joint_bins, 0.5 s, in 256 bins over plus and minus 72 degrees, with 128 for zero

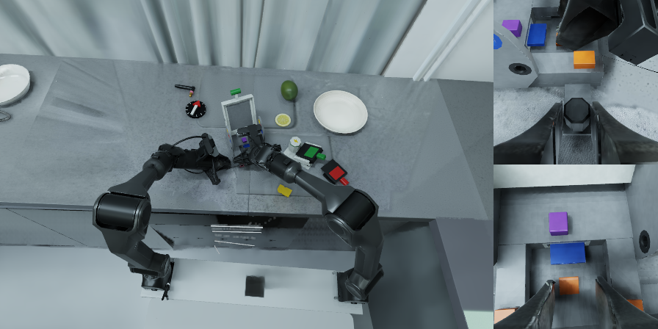R joints 49 112 -87 -25 40 40, 379 32 28, 53 20 -82, 37 -93 2, 29. L joints -5 93 -49 -71 46 111, 333 118 29, 32 -69 -64, -91 -42 0, 18. Camera -115 28 873, 47 2 -88, 6 -100 1

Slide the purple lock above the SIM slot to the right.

128 132 126 126 128 131 76 128 128 128 128 128 128 0
